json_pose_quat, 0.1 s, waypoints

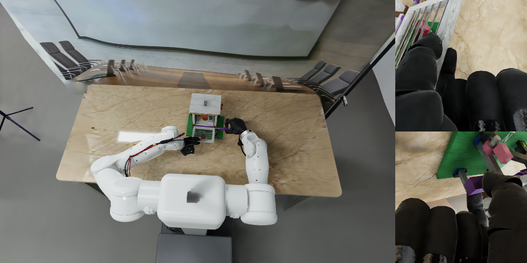R 500 -150 106, 10 86 -50, -99 12 1, 10, tips 14 -134 183, 14 -155 183, -3 -130 114, 11 -124 105, 25 -126 96. L 404 1 136, 64 -74 -21, -30 1 -95, 9, tips -6 147 196, -9 153 183, -25 138 99, -4 131 97, 12 130 94. Camera -166 -34 1308, 47 3 -88, 5 -100 -1
{"right": {"position": [0.500, -0.150, 0.106], "rotation": [0.372, -0.570, 0.651, 0.336], "gripper": 0.010, "thumb": [0.014, -0.134, 0.183], "index": [0.014, -0.155, 0.183], "middle": [-0.003, -0.130, 0.114], "ring": [0.011, -0.124, 0.105], "little": [0.025, -0.126, 0.096]}, "left": {"position": [0.404, 0.001, 0.136], "rotation": [0.152, -0.350, 0.694, -0.611], "gripper": 0.009, "thumb": [-0.006, 0.147, 0.196], "index": [-0.009, 0.153, 0.183], "middle": [-0.025, 0.138, 0.099], "ring": [-0.004, 0.131, 0.097], "little": [0.012, 0.130, 0.094]}}

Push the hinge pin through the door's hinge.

{"right": {"position": [0.502, -0.130, 0.106], "rotation": [0.372, -0.574, 0.648, 0.337], "gripper": 0.000, "thumb": [0.013, -0.134, 0.184], "index": [0.014, -0.156, 0.184], "little": [0.025, -0.127, 0.096]}, "left": {"position": [0.404, 0.000, 0.136], "rotation": [0.152, -0.350, 0.695, -0.610], "gripper": 0.011, "thumb": [-0.006, 0.146, 0.196]}}
